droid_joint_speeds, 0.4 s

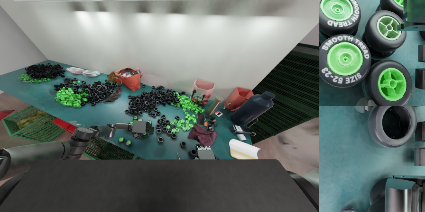R joints -144 91 -131 104 47 50 101, 222 -313 19, 0 0 -100, -82 58 0, 56, tips -59 -59 141, -73 -123 140, -50 -142 139, -6 -90 64. L joints -119 -92 -158 3 -18 -82 -15, 406 119 43, 1 5 -100, 43 -90 -4, 56, tips -57 79 131, -67 140 126, -46 169 130, -11 105 32. Torso joints 71. Base. Camera 59 -1 804, 66 -1 -75, 0 -100 0

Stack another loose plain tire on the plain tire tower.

[0.00, 0.00, 0.00, 0.00, 0.00, 0.00, 0.00, 0.54, 0.000, 0.000, 0.000, 0.000, 0.000, 0.000, 0.000, 0.000, 0.000, 0.000, 0.000, 0.000, -0.01, 0.00, -0.08, -0.01, 0.08, 0.01, 0.00, 0.56, 0.000, 0.000, 0.000, 0.000, 0.000, 0.000, 0.000, 0.000, 0.000, 0.000, 0.000, 0.000, 0.000, 0.000, 0.000, 0.000]
